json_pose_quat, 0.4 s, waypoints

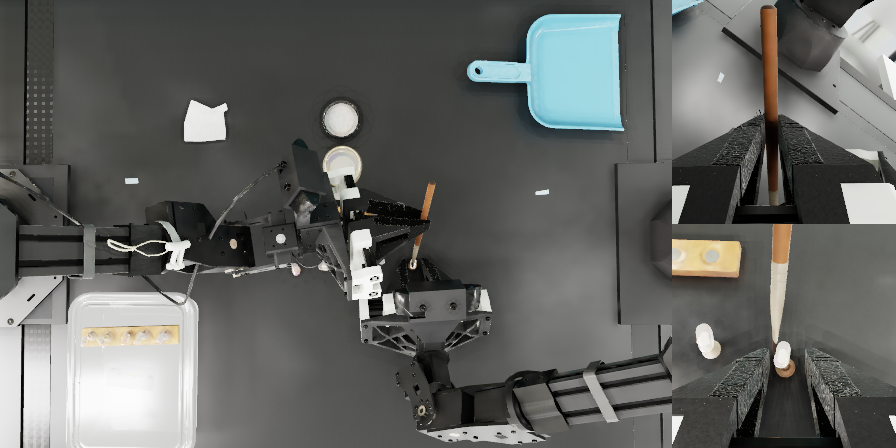R -31 -94 15, 73 4 -68, 6 -100 0, 22. L 25 -88 110, 14 -98 -11, -80 -18 58, 4. Camera 1 -4 778, 3 1 -100, -1 -100 -1
{"right": {"position": [-0.031, -0.094, 0.015], "rotation": [0.011, -0.917, -0.026, -0.399], "gripper": 0.022}, "left": {"position": [0.025, -0.088, 0.110], "rotation": [0.570, 0.685, -0.292, 0.348], "gripper": 0.004}}

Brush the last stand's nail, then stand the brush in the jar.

{"right": {"rotation": [0.011, -0.917, -0.025, -0.399], "gripper": 0.004}, "left": {"position": [0.027, -0.094, 0.106], "rotation": [0.570, 0.684, -0.293, 0.348], "gripper": 0.000}}
